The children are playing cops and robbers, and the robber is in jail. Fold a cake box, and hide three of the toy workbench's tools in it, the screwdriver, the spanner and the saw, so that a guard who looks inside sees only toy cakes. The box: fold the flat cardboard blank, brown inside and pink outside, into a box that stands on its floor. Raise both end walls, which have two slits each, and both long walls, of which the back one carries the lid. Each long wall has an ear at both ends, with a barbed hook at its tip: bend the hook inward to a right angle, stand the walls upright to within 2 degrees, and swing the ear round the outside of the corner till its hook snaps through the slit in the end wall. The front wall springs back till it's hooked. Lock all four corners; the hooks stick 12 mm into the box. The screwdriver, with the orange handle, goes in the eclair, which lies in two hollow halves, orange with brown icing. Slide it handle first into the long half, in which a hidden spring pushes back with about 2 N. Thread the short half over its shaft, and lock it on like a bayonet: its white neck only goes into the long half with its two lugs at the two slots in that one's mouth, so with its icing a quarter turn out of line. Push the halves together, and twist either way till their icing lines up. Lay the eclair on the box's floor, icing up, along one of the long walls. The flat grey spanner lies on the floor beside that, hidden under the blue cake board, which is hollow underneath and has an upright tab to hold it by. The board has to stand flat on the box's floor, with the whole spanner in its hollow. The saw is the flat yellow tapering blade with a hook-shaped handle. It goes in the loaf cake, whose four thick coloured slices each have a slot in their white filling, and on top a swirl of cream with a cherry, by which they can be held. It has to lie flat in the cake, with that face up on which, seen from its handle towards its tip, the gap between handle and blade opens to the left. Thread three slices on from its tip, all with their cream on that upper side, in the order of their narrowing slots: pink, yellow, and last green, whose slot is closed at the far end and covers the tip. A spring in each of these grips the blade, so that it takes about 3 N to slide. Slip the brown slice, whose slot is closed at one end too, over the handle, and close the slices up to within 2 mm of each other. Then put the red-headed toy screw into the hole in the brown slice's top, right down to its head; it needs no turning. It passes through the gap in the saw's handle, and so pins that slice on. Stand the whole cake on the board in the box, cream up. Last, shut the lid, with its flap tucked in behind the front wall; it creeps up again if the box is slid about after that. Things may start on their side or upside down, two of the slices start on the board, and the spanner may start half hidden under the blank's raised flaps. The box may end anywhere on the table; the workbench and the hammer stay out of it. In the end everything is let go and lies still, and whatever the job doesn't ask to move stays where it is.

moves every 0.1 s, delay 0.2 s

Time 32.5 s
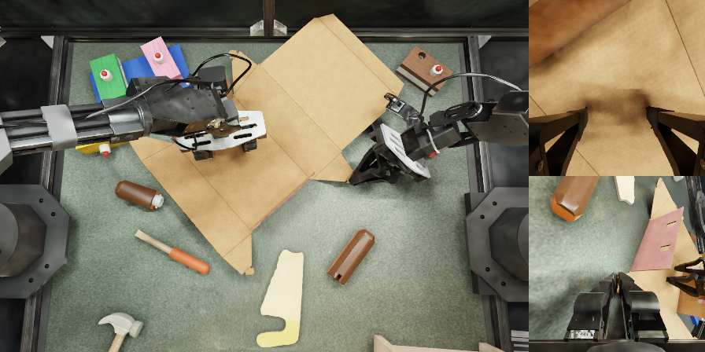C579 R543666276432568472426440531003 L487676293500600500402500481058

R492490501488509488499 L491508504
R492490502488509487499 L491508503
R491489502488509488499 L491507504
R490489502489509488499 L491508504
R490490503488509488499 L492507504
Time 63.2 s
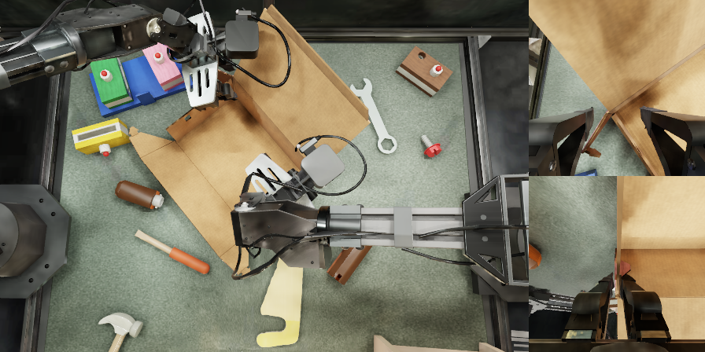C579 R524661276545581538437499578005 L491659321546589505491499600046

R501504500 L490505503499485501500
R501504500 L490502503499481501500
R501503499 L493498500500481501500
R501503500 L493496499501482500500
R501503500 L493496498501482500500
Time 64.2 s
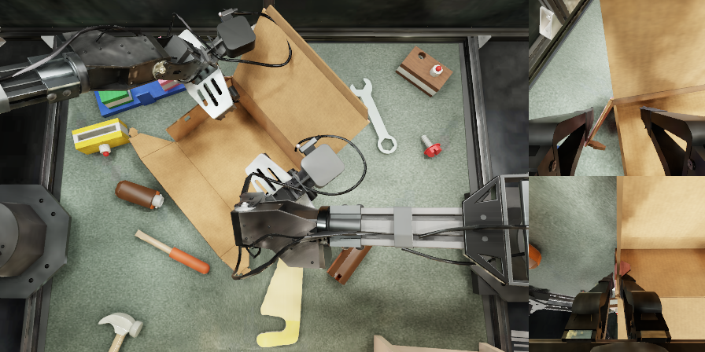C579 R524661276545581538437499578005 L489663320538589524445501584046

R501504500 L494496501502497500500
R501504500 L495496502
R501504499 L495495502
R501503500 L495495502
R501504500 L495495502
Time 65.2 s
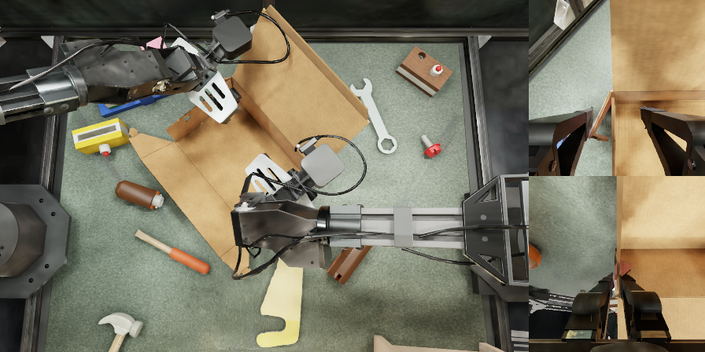C579 R524661276545581538437499578005 L488662319535589529436500577046

R501503500
R501504500
R501504500
R501503500
R501504500
R501503500
R501503500
R501504500
R501504500
R501503500 L499500500500499500460
R501503500 L498500499500500500460
R501503500 L498500497499500500468
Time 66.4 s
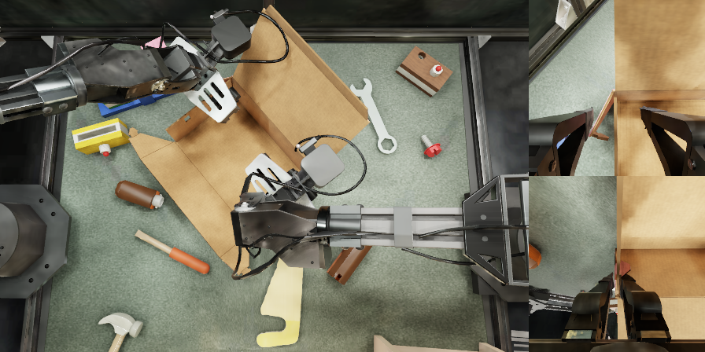C579 R524661276545581538437499578005 L487662320535589530436500577039

R501503500 L499500496499500500488
R502504500 L499500497
R501503500 L498501498
R502504500 L498500498
R501503500 L499501497
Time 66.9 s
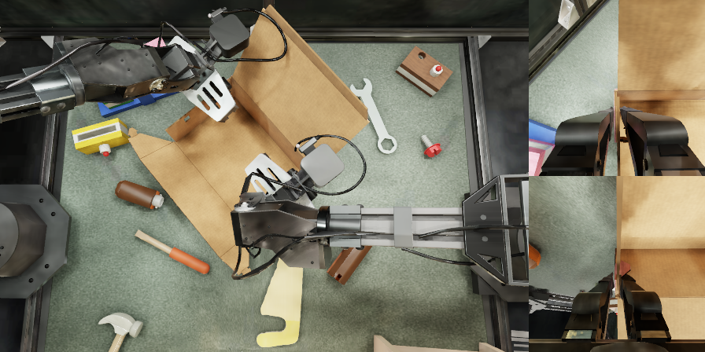C579 R524661276545581538436499577005 L487661320535589530435500576005

R501504499 L498501498
R501503499 L499501498
R502504499 L499503499
R501503500 L499506499
R502503500 L500505498
R502503500 L500505498
R502503499 L500505498
R501503499 L500504499
R501503500 L500504498
R502503499 L500504498
R501503500 L500504498
R502504499 L501503499
R502503499 L500503499
R502503500 L500503499
R502503499 L500504498
R501503500 L499504499
R502504499 L500503499
R502503499 L500502499
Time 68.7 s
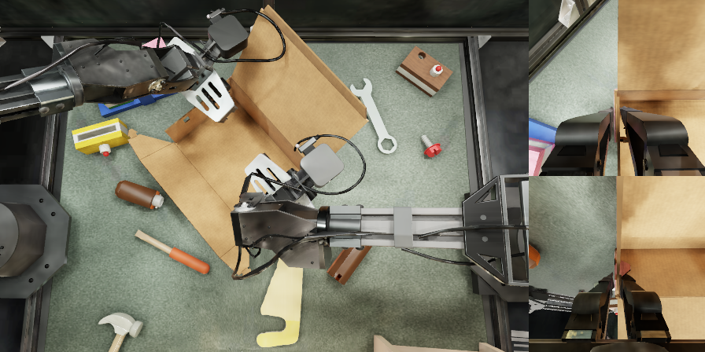C579 R524661276544581538436499577005 L486662320535589530435500576005

R502504499
R502503499
R502503499
R502503499
R502503499
R502503499
R502503499
R502503499 L501501498
R502503499 L500502499
R502503499 L500502499500501501526
R502503499 L500501499500500500526
R502503499 L501499499501500500518
R502503499 L501495503
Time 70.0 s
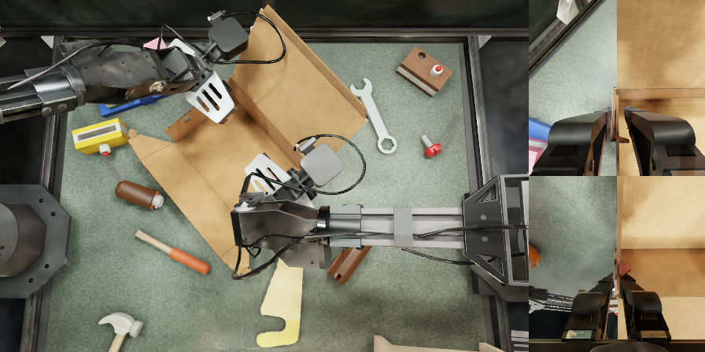C579 R524662276545581538436499577005 L486664319534590528436500576027

R502503500 L501495504
R502503499 L501496503
R501503500 L501496503
R502503499 L500496503
R502503500 L500497503
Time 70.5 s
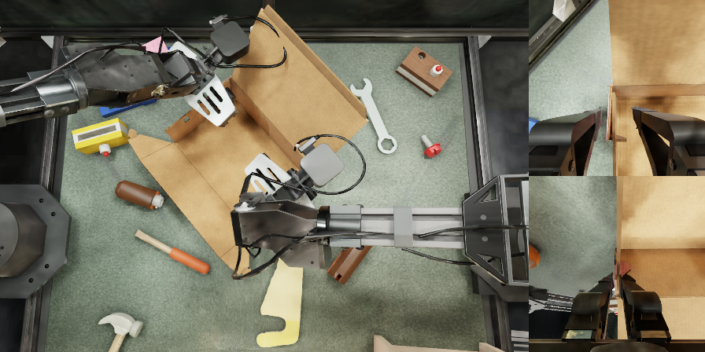C579 R524662276545581538436499577005 L486664319533590529436499577029

R502503499 L500484503
R502503499 L501471502
R501503500 L502461502
R502503499 L502459502
R502503499 L496470495498493497500
R502504499 L490481488495486496500
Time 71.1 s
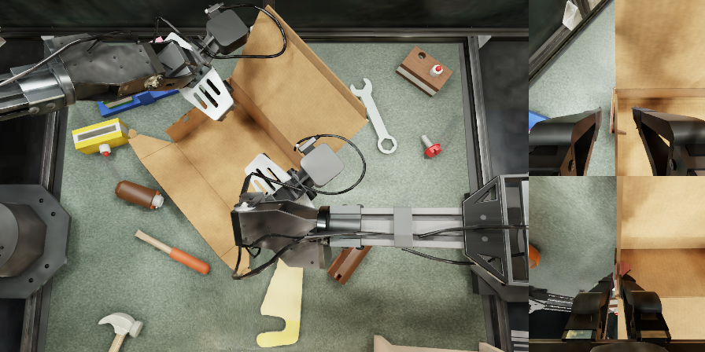C579 R524662276545581538436499577005 L486656319533590529434499576029

R502503499 L486489483493482495500
R502503499 L484495478492482496500
R502503500 L483496477492481496500
R502503500 L482498477492481497500
R502503500 L482499478493481497500
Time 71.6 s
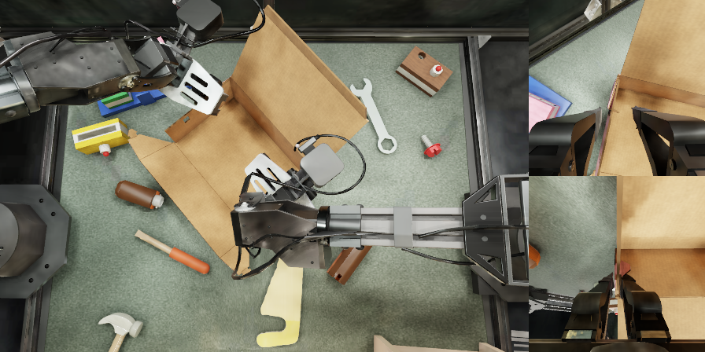C579 R524662276545581538436499577005 L481648313532590530416513553029

R502503499 L482501477493482497500
R502503499 L482502477493482497500
R502503499 L481503478492482497500
R502503499 L481506478492482498500
R502503499 L481506479492481497500
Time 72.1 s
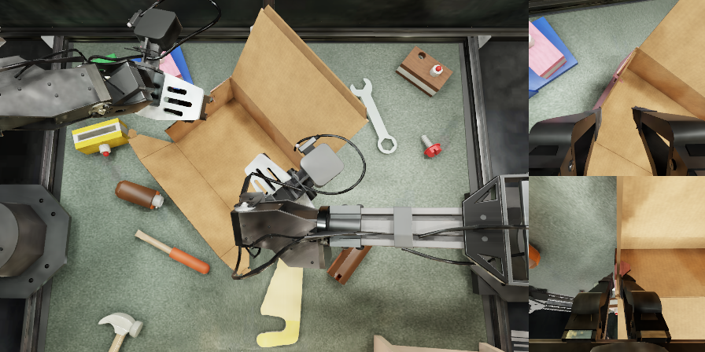C579 R524662276545581538436499577005 L473647305530591529406525522029

R502503500 L481509478492481498500
R502504500 L481511479492482498500
R502503499 L481514478492482498500
R502503499 L481515478493482498500
R502504499 L481517478493482498500
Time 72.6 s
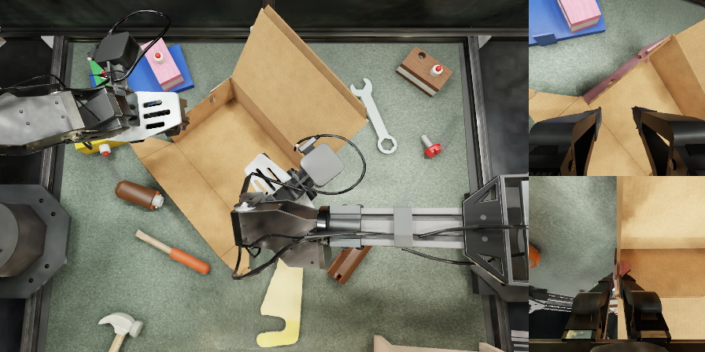C579 R524662276545581538436499577005 L467648297528592527406532490029

R502503499 L481519478492482498500
R502503500 L480521479492482498500
R502503499 L480522479492481498500
R502504500 L479522478492482498500
R502503499 L479523478492482499500
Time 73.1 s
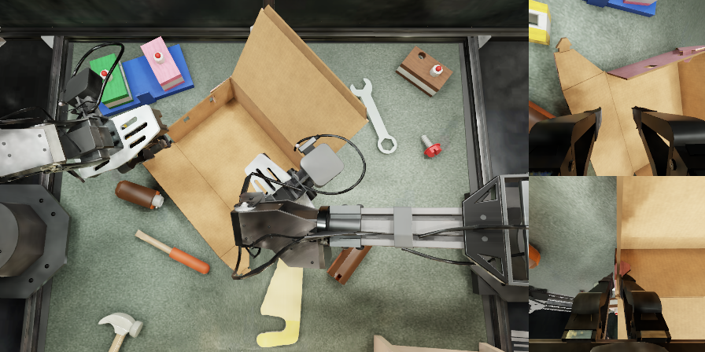C579 R524662276545581538436499577005 L459654289528593525418536456029

R502503499 L485522486495490501500
R502503500 L491523492498497502500
R502503500 L494523496499501503500
R502503500 L494525497499501504500
R502504499 L494525497499501504500
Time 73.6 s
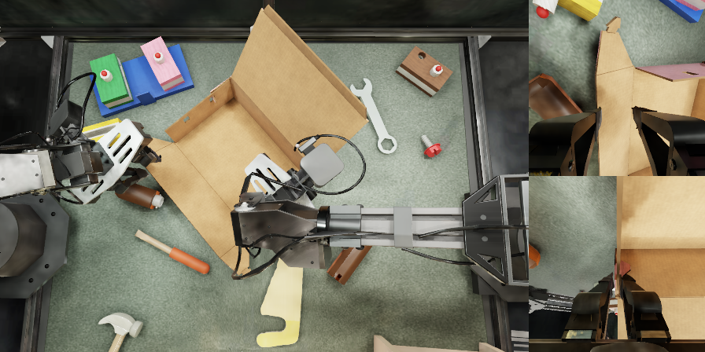C579 R524662276545581538436499577005 L455660283529593523431537438029

R502503500 L494525497499501504500
R501503499 L495520499499501504500
R502503500 L498514501499501504500
R501503500 L500509503499501504500
R502503500 L502507503
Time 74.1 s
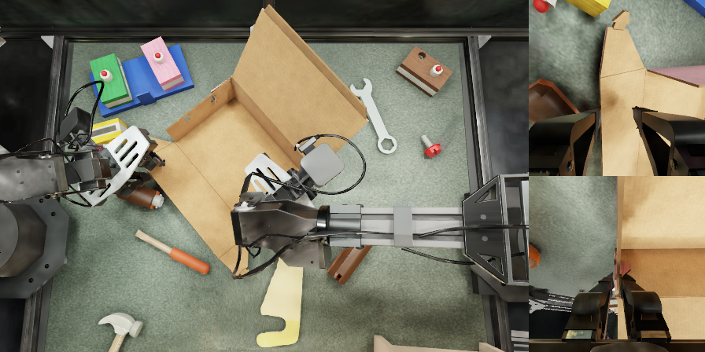C579 R524662276545581538437499577005 L454667283527594522430535438030

R501504500 L504505505
R501503500 L505504506
R501503500 L508496506
R501504499 L508489506
R501504499 L511485508
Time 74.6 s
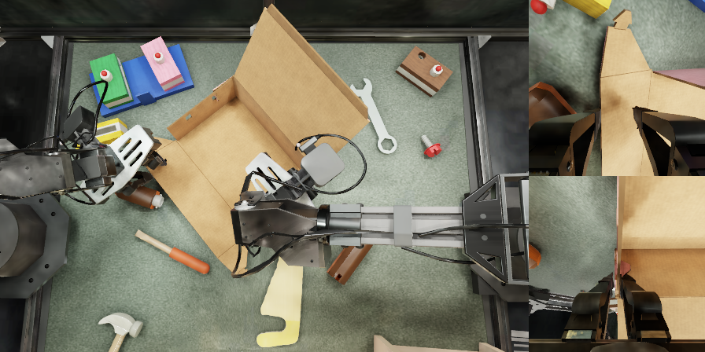C579 R524662276545581538437499578005 L454668284525594522429533438031

R500503499 L513483509499501501500
R500503499 L514485511496501504500
R500503499 L510490510493500509500
R501503499 L509496510491500513500
R501503499 L508500509490500513500
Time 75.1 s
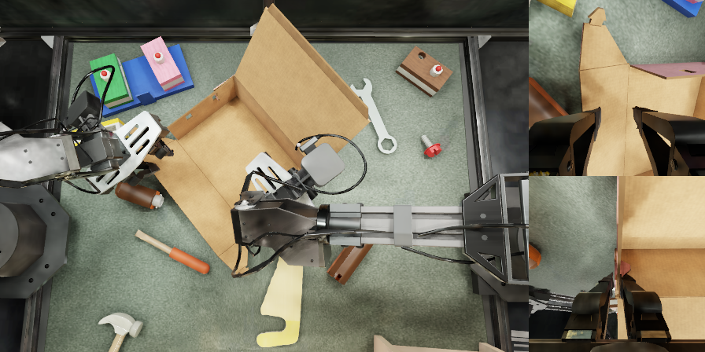C579 R524662276545581537438499578005 L460660287523596518428530437030

R500503499 L506502507491501512500
R500503499 L502504504494500509500
R500503499 L502505504494500508500
R501503499 L503506504494501508500
R501503499 L503507506493501509500
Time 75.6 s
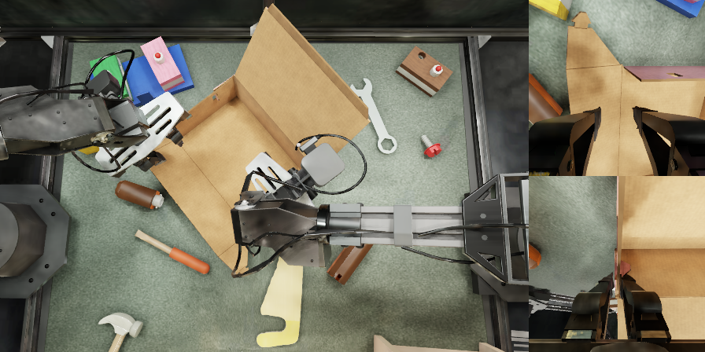C579 R524662276545581537438499578005 L463659290510599508425513435030

R500503499 L504507505493501509500
R500503499 L503506504494501508500
R501503499 L501505502496501505500
R500503499 L499505501498501503500
R501504499 L498505501
